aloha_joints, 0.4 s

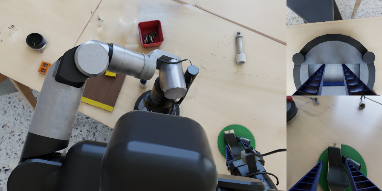R joints -13 -105 105 -131 92 57 48, 152 -341 52, 74 28 -61, 42 -90 10, 56. L joints -104 20 -101 -85 117 68 -147, 223 -27 42, -36 13 -93, 37 93 -1, 40. Camera 92 -1 983, 21 3 -98, 14 -99 0
[-1.813, 0.344, -1.757, -1.484, 2.035, 1.194, -2.572, 0.39, -0.229, -1.835, 1.839, -2.290, 1.600, 0.991, 0.834, 0.54]

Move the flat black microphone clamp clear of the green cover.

[-1.833, 0.343, -1.782, -1.488, 2.058, 1.175, -2.564, 0.39, -0.229, -1.835, 1.839, -2.290, 1.600, 0.991, 0.834, 0.54]
